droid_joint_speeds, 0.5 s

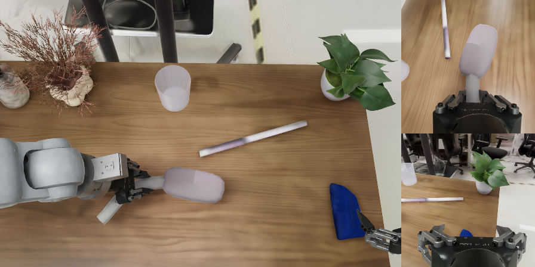R joints -121 74 70 135 20 -32 -38, 298 -334 161, 79 23 -57, 26 -96 -3, 102. L joints 127 36 -50 -123 -62 17 6, 350 143 99, 19 -43 -88, -98 -16 -14, 26. Camera 93 27 996, 39 1 -92, 2 -100 0

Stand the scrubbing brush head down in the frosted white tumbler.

[0.00, 0.00, 0.00, 0.00, 0.00, 0.00, 0.00, 0.00, -0.53, 0.08, 0.20, -0.03, 0.53, -0.12, 0.43, 1.00]
